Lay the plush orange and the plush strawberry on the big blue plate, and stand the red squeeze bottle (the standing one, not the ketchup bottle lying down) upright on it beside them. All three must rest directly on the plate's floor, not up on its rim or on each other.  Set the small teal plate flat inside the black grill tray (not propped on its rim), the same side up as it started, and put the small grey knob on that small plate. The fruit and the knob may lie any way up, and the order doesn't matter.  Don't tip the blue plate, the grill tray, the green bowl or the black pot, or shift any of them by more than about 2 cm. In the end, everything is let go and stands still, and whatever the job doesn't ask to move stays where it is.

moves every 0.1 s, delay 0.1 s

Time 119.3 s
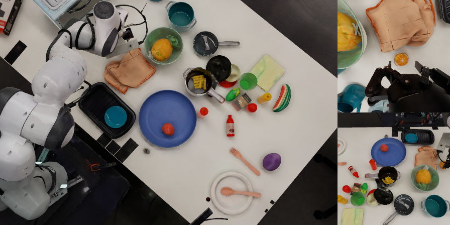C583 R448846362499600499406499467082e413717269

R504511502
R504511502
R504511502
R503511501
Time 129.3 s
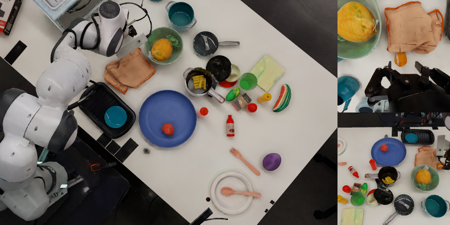C583 R453844360499600498417498444082e415718267

R503514505
R503513505
R503514505
R503514505
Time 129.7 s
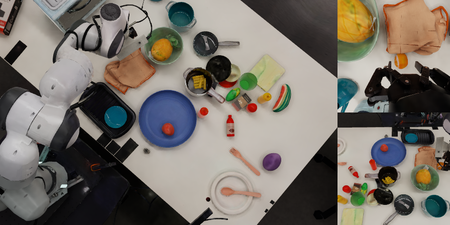C583 R453847360499600498417498444082e416719268

R503515505
R503512505
R503509505
R503506505
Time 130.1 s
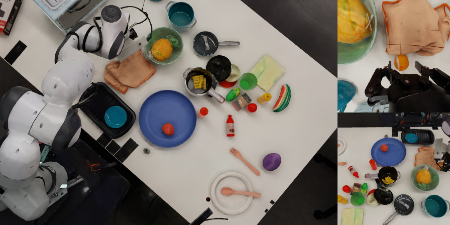C583 R453850360499600498417498445082e417720269

R503504506
R503503505
R501503503
R501502502
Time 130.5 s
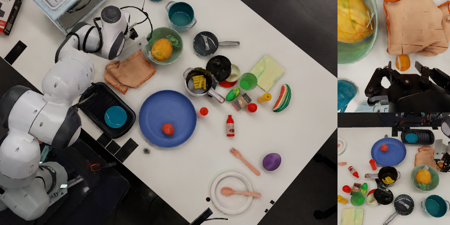C583 R453851361500600499417500445082e416721270

hold
hold
hold
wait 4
R499500500500500501460
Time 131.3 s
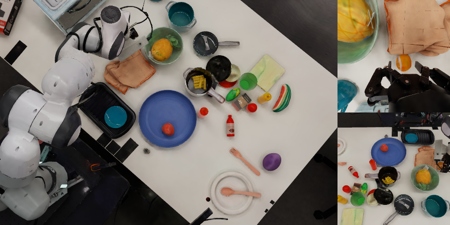C583 R454852362501600500417500445082e416721270

R499499500500500501460
R499499500500500501460
R499499500500500501460
R499500499500500501460
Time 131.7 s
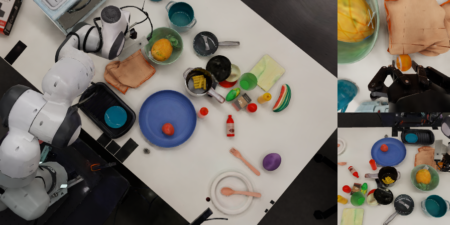C583 R454852362501600500417500445057e416721270

R499500499500500501460
R499500499500500501460
R499500499500500501460
R499500499500500501460
